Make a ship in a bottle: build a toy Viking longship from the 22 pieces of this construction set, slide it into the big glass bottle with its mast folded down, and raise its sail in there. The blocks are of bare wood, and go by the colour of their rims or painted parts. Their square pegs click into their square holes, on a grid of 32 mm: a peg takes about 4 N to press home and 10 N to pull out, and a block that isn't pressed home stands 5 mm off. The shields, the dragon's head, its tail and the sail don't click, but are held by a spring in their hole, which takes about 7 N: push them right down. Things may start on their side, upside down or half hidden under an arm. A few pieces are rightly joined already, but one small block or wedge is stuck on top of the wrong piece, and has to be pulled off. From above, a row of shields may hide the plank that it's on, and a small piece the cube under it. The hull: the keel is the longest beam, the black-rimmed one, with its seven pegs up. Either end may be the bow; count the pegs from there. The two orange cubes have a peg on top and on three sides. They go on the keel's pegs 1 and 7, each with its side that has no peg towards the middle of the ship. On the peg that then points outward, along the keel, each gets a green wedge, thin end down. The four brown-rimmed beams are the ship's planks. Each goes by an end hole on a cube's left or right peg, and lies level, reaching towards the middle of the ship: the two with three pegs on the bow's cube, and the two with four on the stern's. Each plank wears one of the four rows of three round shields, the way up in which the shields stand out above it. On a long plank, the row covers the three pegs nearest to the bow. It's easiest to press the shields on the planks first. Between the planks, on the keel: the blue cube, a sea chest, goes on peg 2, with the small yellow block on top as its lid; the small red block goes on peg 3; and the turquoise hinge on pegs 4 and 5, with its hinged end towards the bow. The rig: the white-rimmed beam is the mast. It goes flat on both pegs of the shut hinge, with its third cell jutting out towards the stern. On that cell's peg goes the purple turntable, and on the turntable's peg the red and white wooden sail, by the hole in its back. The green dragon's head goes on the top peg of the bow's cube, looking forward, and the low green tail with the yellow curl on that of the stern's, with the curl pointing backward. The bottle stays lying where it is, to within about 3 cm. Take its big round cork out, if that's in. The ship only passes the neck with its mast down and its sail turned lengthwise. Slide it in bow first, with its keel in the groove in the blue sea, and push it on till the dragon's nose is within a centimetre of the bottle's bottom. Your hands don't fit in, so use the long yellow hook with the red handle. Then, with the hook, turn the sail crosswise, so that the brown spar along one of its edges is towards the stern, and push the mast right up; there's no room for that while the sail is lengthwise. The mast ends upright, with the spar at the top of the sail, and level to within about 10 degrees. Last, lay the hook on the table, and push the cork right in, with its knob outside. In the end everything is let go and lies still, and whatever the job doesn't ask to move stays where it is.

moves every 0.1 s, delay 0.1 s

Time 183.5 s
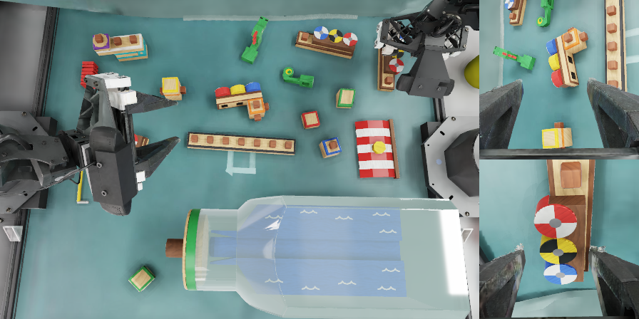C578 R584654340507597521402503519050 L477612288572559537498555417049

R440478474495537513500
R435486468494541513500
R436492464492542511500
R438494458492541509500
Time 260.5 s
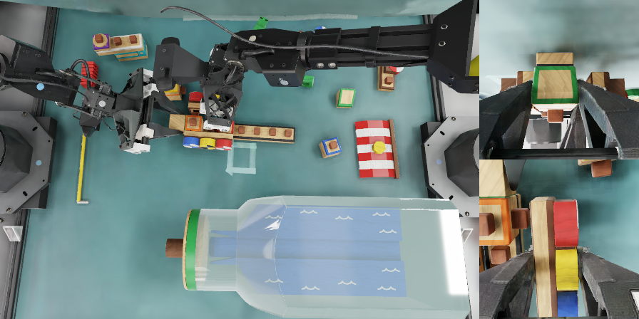C578 R486657312472596500508502600029 L470657303571570499502499600030

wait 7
R499500498
R499500496
R498500492500498500490
R497500489
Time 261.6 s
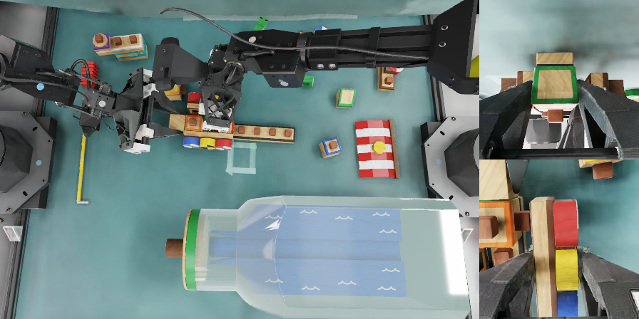C578 R485657311471596500508502600029 L470657303571570499502499600030

R498501491
R499501492
R499502492500498499490
R499502493
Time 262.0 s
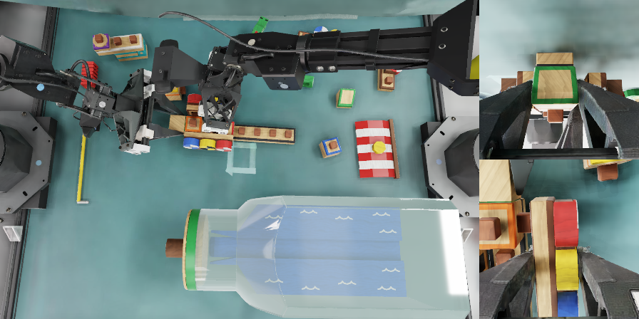C578 R485657311471596501508502600029 L470657303571570499503499600030

R500504493
R500505493
R500507493
R500506493499498498490
R500506492499498498490
R500507491499498498490
R499507491
R499507491
R500507492
R499506492
R499507492
R499506492
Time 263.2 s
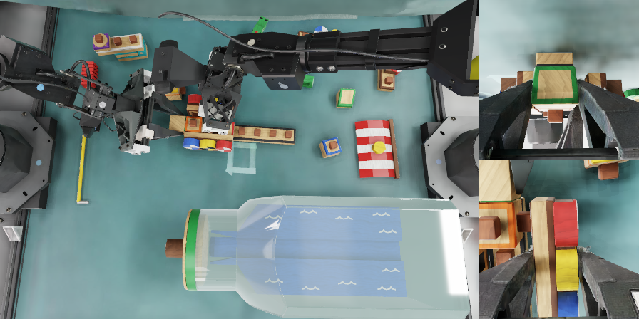C578 R485657311472596500508502600029 L470657303571570498503499600030

R500507492
R500504493
R500504494
R500503494
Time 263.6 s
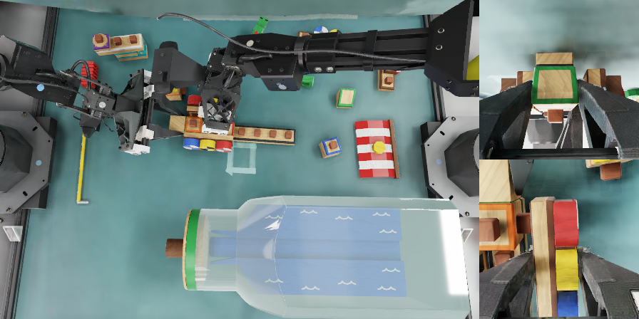C578 R485658310472596500508502600029 L470657303571570498503499600030

R499502494
R500502494
R500501500
R500500507500500500490
R500500506
R500500505
R502499504
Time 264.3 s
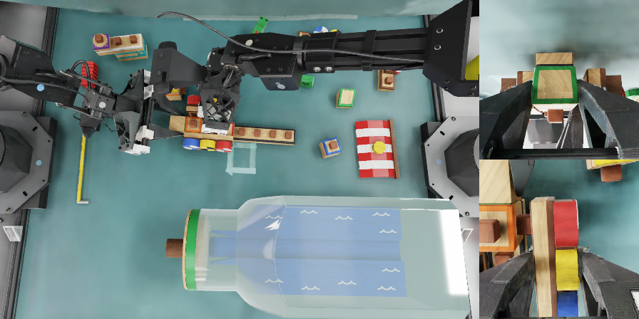C578 R485658310472596500507502600029 L470657303571570498503499600030

R503497503501502500490
R503497503
R502497503
R503498503
R503498503
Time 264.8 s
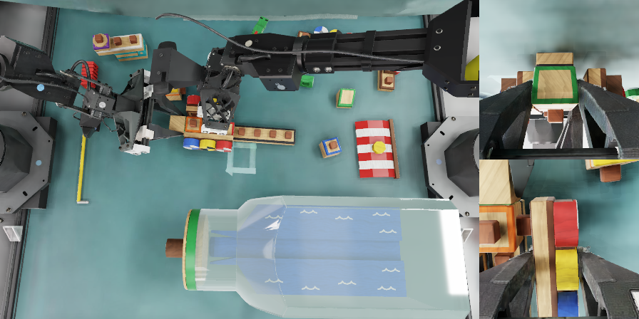C578 R485658310473596500508502600029 L470657303571570498503499600030

R503498503
R503498503
R503497502
R501496502
R501496502
R501496503
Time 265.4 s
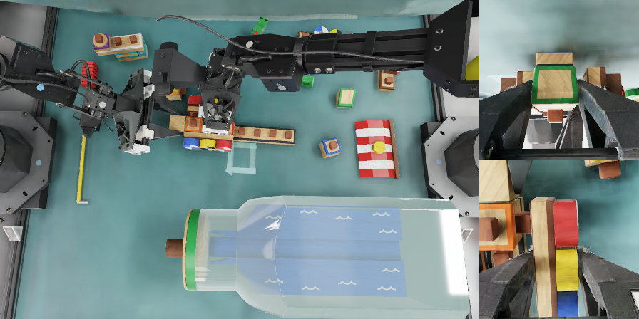C578 R485658311473596501508502600029 L470657303571570498503499600030

R500497502
R500497502
R499498502
R499498502
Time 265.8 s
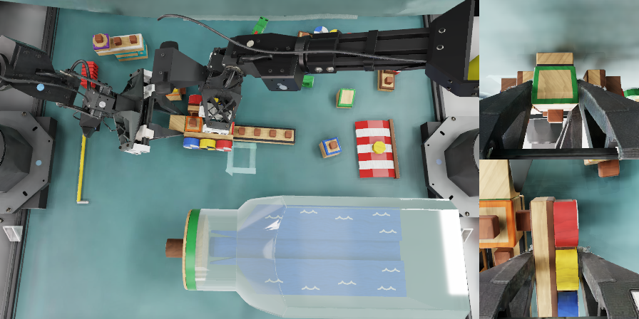C578 R485657311473596501508502600029 L470657303571570499503499600030

R500499502
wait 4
R500500504
R500500506
R500500505
R499500505
R499500504
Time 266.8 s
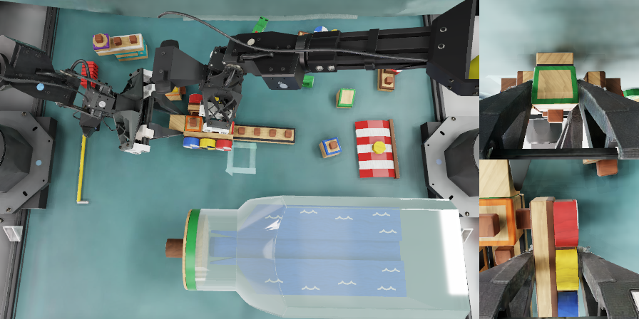C578 R486657311473596500509502600029 L470657303571570499503499600031

R499500503499500501490
R499500504
R499501503
R499500503
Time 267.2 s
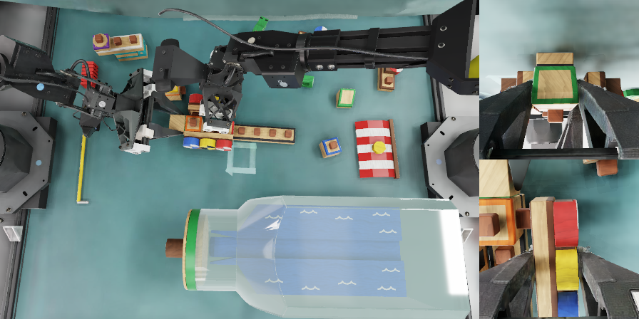C578 R486657311473596499509503600029 L470657303571570499503499600031

R499500503
R499500503
R499500503
R500500503
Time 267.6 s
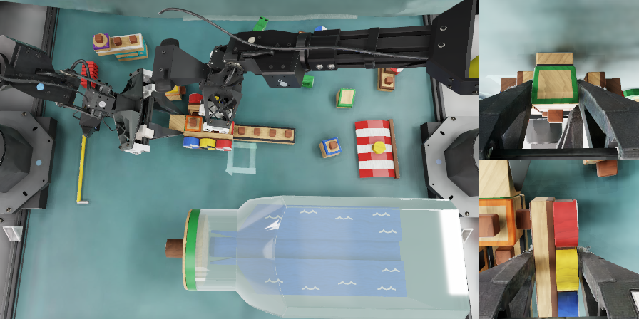C578 R486657311472596499508503600029 L470657303571570499503499600031

R500500502
hold
R500500504
R500500507
R500500506
R500501504
R497501501
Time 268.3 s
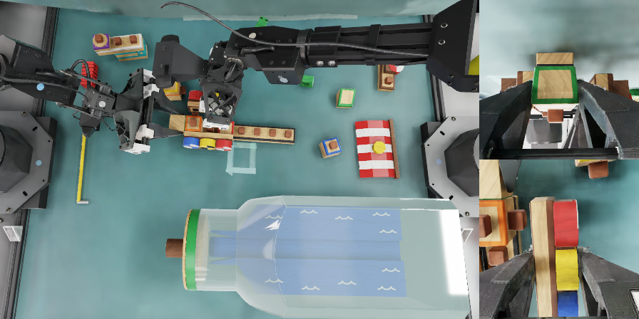C578 R486657313472596500508503600029 L470657303571570499503499600031

R495500499500499498490
R497502498
R499507497
R501510497
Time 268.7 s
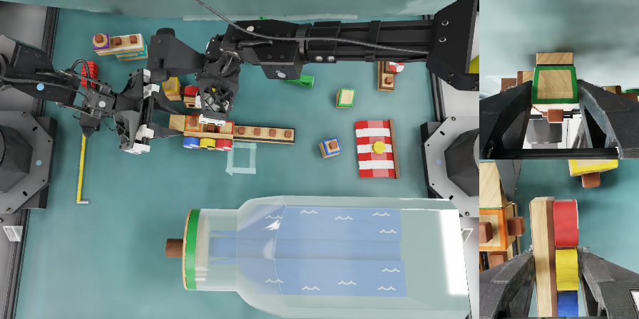C578 R484654314471596500508503600029 L470657303571570499503499600031

R502510496
R502511496
R502511496
R501508496
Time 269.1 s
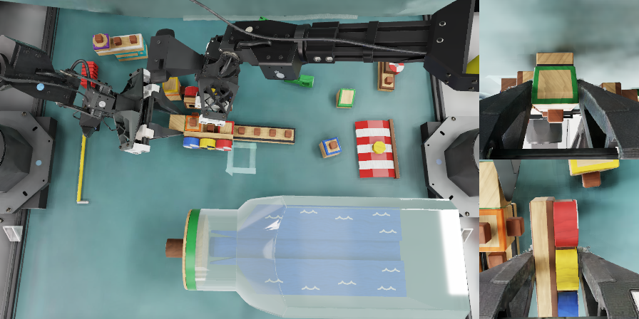C578 R484655313472596500508503600029 L470657303571570499503499600031

R501504497
R500501498
hold
hold
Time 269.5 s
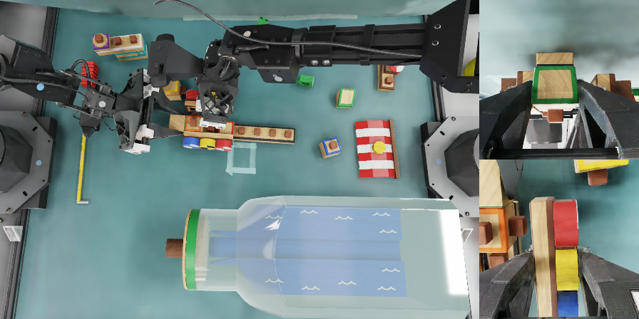C578 R484656313473596499508503600029 L470657303571570499503499600031

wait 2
R499501498
R499500497
R498500491500498501490
R497499486500497501490
R497499488
R499501492
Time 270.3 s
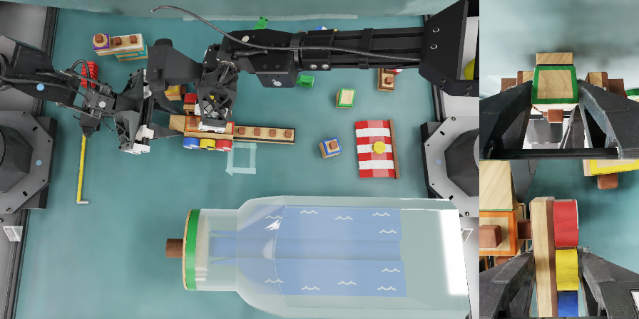C578 R483656311473596499506503600029 L470657303571570499503499600031

R500502493
R500502492
R500503492500499499490
R502505493
R502506492
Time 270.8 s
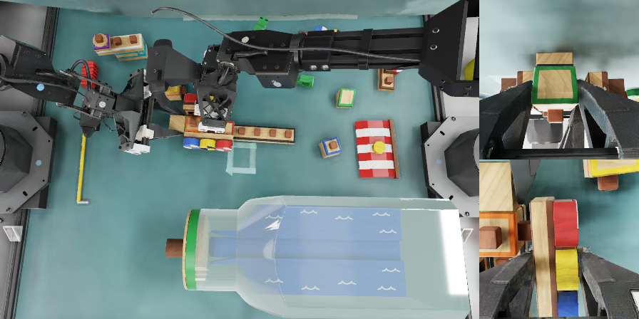C578 R483657311473596500506502600029 L470657303571570499503499600031

R501505493
R501504492
R501503491
R501503491
R501503490
R501503491
R500503491
R501504491
R501504491
R501502491
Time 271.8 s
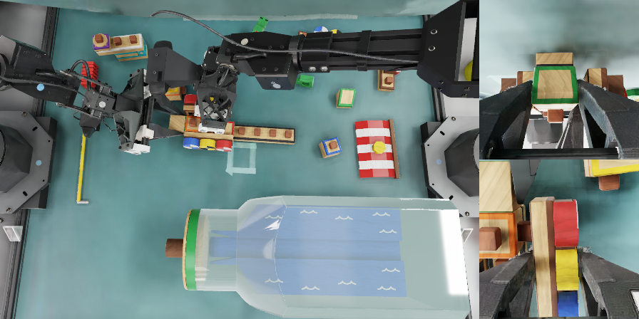C578 R483657311473596500506502600029 L470657303571570499503499600031

R501502492
R501502492
R500501492
R500501493
R500501493
R500501493
R500501493
R500501494
R500500494 L499500502
R500501494
R499500494 L499500502
R500500494
R500500500
R500500507501500500490
R500501506
R500501506
R503499505500502502490
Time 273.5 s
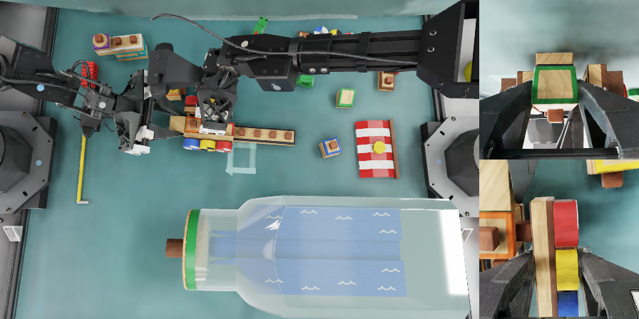C578 R484658310473596500506502600029 L470657302571570498503499600031

R506496503500504503490
R506495503500504503490 L500500502
R502490504501502503490
R500489505
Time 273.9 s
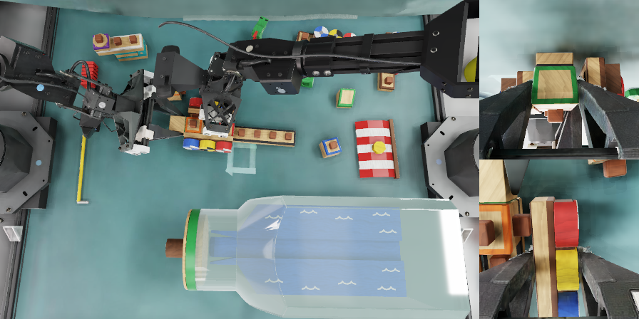C578 R485660310472596500509502600029 L470657302571570498503499600031

R499489505
R499488505
R499488505
R498489504
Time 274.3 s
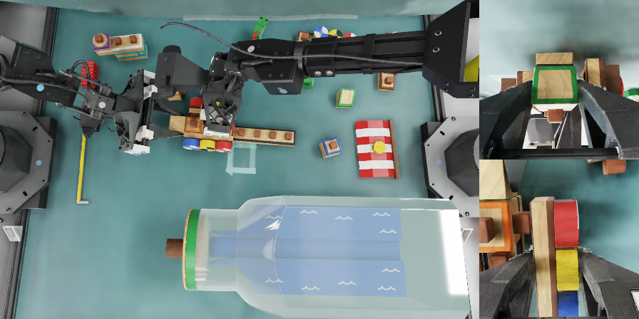C578 R486660310472596501509502600029 L470657302571570498503499600030

R498492504
R499495504
R499496504
R498497503
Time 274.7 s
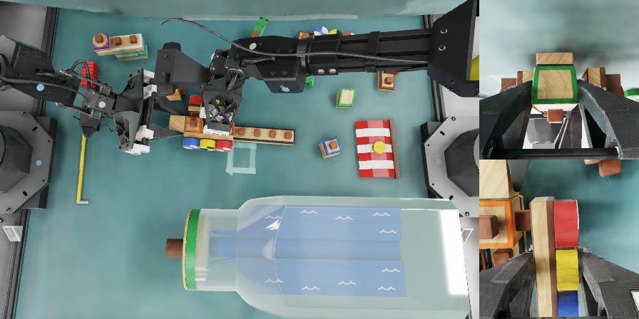C578 R486658310471596501509502600029 L470657303571570498503499600030

R499499502
R499500502
R499500502
R499500502
R499500502
R499500502
R500500502
R501500502
hold
R501501502
R501501502
R501501502
hold
R501501502
R500500504
R501501507
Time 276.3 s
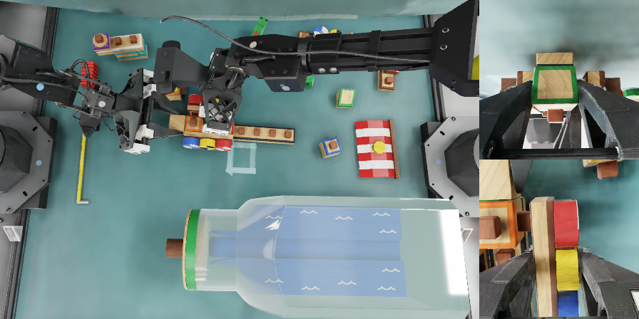C578 R485657311470596501509502600029 L470657303571570499503499600030

R501500506
R500499505
R499500503
R498499503498501502490
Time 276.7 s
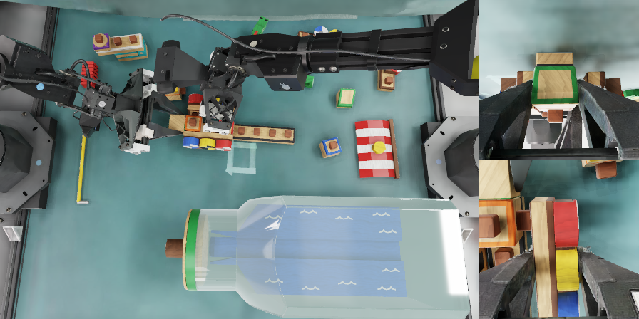C578 R485657311470596501508501600029 L470658303571570499503499600030

R499500503
R499501502
R501501502
R502502503
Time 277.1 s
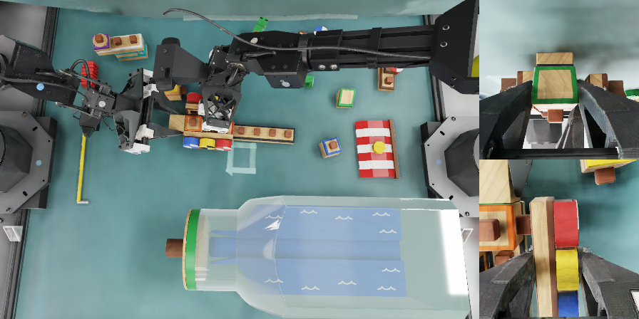C578 R484657311469595500508503600029 L470658303571570499503499600031

R502502503
R502501502
R502502501
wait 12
R499500498
R499499496
R499499494500498500490
R498500491
R497499491
R498499492
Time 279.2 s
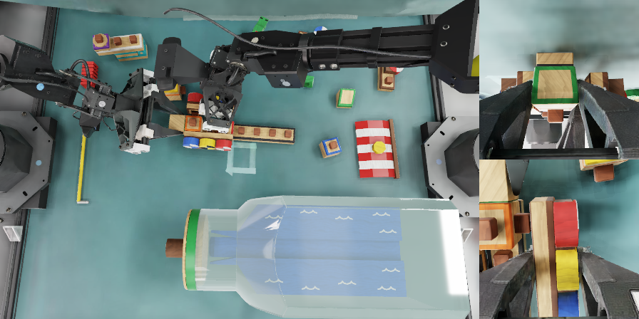C578 R485657311469595500509503600028 L470657303571570499503499600031

R499500493
R499500493
R498501494
R499502493500498499490
R499501493
R499503493
R498502493
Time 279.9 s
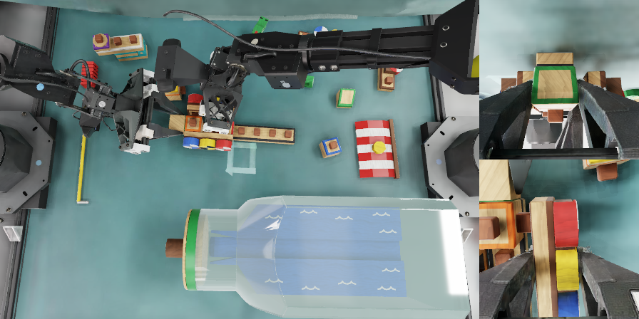C578 R485658311469595499509503600028 L470657303571570499503499600031

R498502492
R498502492
R498502493
R498502493
R498502493
R498502492
R498502492
R498502493
R498502494
R498502495
R498501495
R498501495
R498501495
R498501495
R498500496
R498500496
R498500495
R498500493500501500490
R498500493500501501490
R498500492500501502490
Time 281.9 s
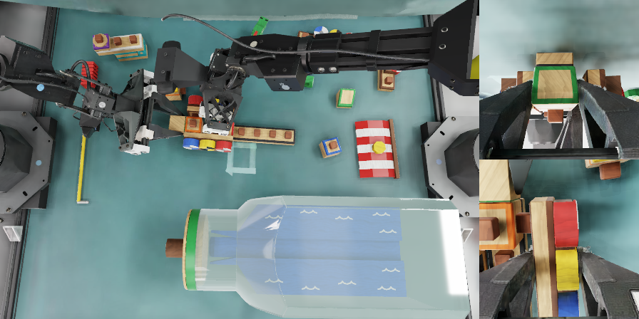C578 R485658310470595500509503600029 L470657303571570498503499600031

R498501493500500503490
R500501492
R502500494 L499500503
R503499495499499498490 L499500504
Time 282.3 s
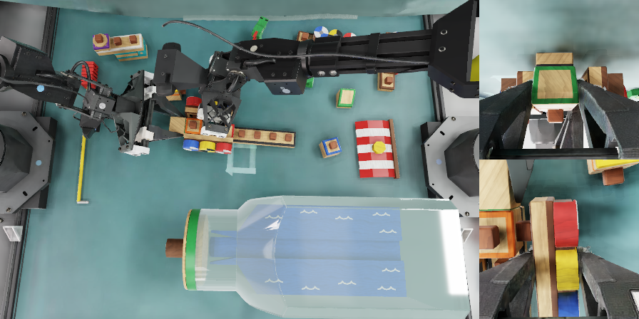C578 R484658310467594501510503599029 L470657302571570498504499600031

R503498494499499497490 L498501504
R502498494499499496490 L499500504
R501498495500499496490 L499501504
R501500495500499496490 L498501504
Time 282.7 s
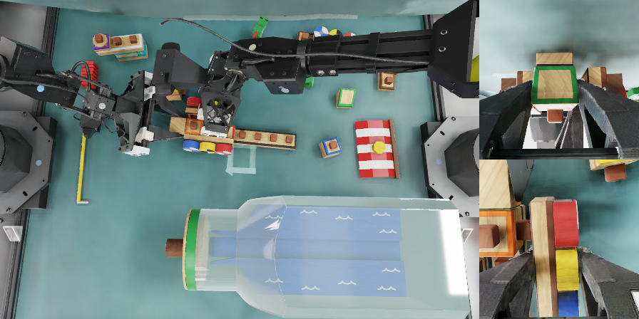C578 R484658309470595500511503599029 L470657302571570497505499600030

R500500495500499500490 L498501505
R500502495500499502490 L498501505
R500501496 L498501505
R502501494 L498501505
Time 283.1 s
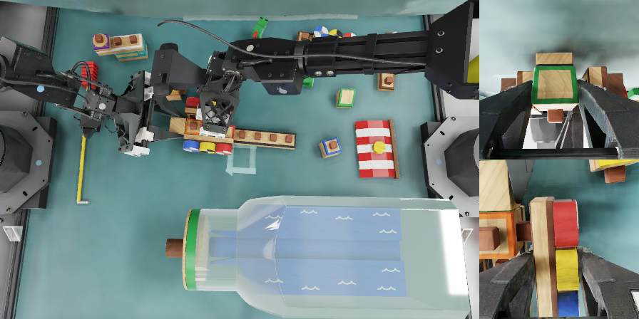C578 R484658309470595501511503599029 L470657301571570497505499600031

R503500494 L498501505
R503500495 L498501505
R500500500500500500490 L499501505
L498501505
L499501505
L499500505
L498501505
L499500505
L498501505
L499500505
L499500505
L499500504
L499500505
L499500504
L499500504
L499500504
R500500503 L499500504
R501500508 L499500504
R501500508 L499500504
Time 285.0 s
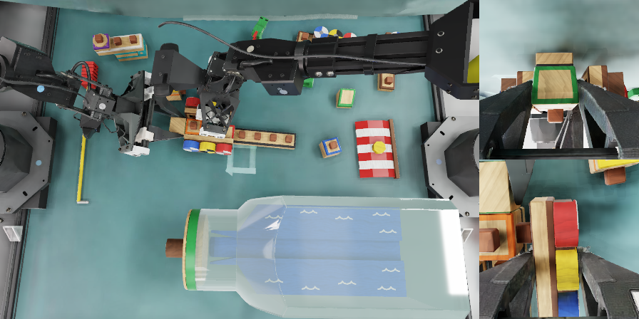C578 R484658309469595501511503599029 L470657302571570497505499600031

R501500507 L499500504
R505499506 L498501503
R509498504501500500490 L499500503
R509498504 L499500503
